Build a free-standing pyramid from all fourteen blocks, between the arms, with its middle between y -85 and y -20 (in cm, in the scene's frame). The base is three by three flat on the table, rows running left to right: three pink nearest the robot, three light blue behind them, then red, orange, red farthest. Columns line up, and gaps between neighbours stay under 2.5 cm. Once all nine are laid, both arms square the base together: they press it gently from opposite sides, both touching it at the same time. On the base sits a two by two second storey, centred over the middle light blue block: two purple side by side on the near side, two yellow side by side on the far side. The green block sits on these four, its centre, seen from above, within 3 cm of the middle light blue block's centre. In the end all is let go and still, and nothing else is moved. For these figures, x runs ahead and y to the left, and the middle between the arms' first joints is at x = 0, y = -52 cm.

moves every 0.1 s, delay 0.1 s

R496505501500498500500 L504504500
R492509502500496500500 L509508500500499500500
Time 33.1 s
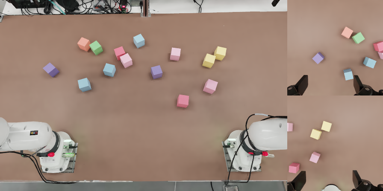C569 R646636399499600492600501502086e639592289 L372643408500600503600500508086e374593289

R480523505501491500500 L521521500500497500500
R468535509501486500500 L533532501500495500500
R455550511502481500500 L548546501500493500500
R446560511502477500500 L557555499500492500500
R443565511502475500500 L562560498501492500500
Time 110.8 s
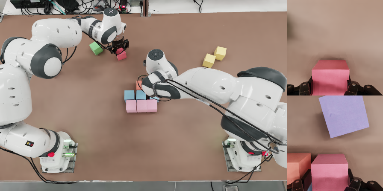C569 R514752359500600499600500502066e580617287 L459752423500600500592500540056e402627334

R506442496501496499500 L507446450500509500490
R506439494501494499500 L508438439499511501490
R509450491502485499500 L508442429499513501490
R513462490503478499500 L508449424499515501490
R519479488505467500490 L508464421499515501490
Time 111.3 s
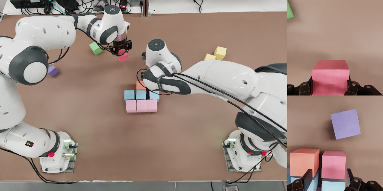C569 R513734360499600501599501511066e587609286 L466733407500600501595499531055e399614322

R524490486506460500490 L507476420498515501490
R525497484506455502490 L507491423498515500490
R525498481506453503500 L508501426498515500490
R524497480505452505500 L508510435498513498490
R523495481505452506500 L508514443498512498490
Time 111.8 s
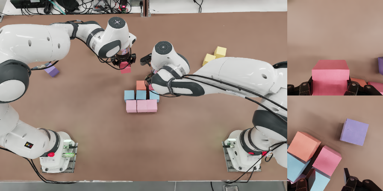C569 R519731359496600507581499558056e596603286 L472726380498600501599502514055e397602307

R524494482504452506500 L506514455498510497490
R524493483503452507500 L505512463498509497490
R523493483503454507500 L503507475499507497490
R520493483502457507500 L502503482499505498490
R516493483500465507500 L500499490499504498490
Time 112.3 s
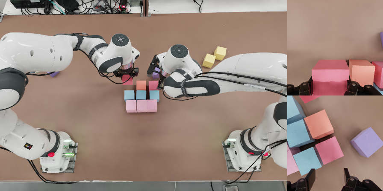C569 R525731356487599506538499593056e605599287 L475732365498600500600502505055e398600302

R513494484500471507500 L500497495499503498490
R509495486500479506500 L499496498499502498490
R507496488500485505500 L499496498499502498490
R505496489500491503500 L499496498499502498490
R503496490500495503500 L499496498499502498490
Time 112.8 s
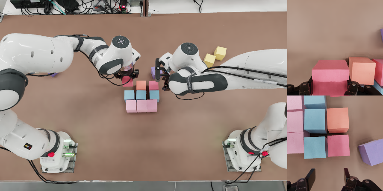C569 R529731354481598500502500600056e611597289 L475733363497600500600502504055e398600302

R503496491500498503500 L499496498
R503496491 L499497499
R503496491 L499499500
R503496492
R503497494
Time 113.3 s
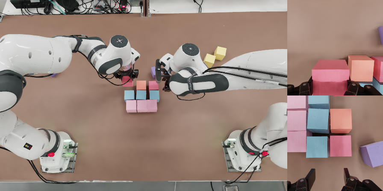C569 R529731353480598500498500600056e612596288 L475732362499600500600501502055e397600301

R502498497
hold
hold
R498502502
R498502502
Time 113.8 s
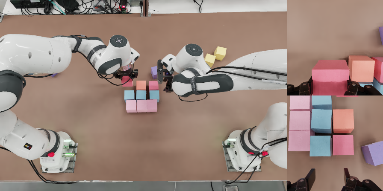C569 R530729351478598500498500600056e615595288 L475732362499600500600501502055e397600301

R498502502
R499502502
R499502502
R499502502
R499502502
R499502502 L501506501
R499502502 L502511503
R499502502 L502525502
R499502502 L502538501
R499502502 L503547499
R498501502 L503550498
R498500502 L504544497
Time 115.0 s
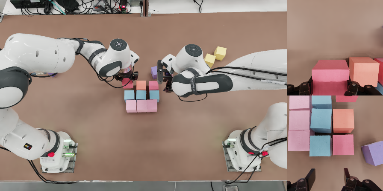C569 R531730351478598500498500600056e614595288 L475738362501600499600499502055e399602304

R498499501 L504536497
L503525497
L501517498503499501490
L500509500503499501490
L499506501503499502490
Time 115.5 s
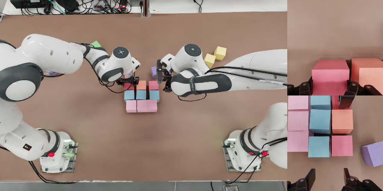C569 R530730352478598500498499600056e613595288 L476751360501600498600499501055e403606310

L499504501502498502490
L499504501502498502490
L499503501502498502490
L499503501502499502490
L500503500
